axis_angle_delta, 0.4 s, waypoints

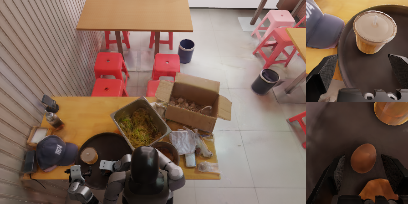R 106 249 30, 6 66 -75, 100 -5 3, 57. L 97 370 96, 78 13 -61, 17 -98 1, 81. Camera -151 -12 1193, 54 -1 -84, 0 -100 2

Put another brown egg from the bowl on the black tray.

right position: 0.2 0.2 0.1; rotation: 0.46 0.07 -0.88 0.8; gripper: 5.8
left position: 0.0 0.0 0.0; gripper: 8.2
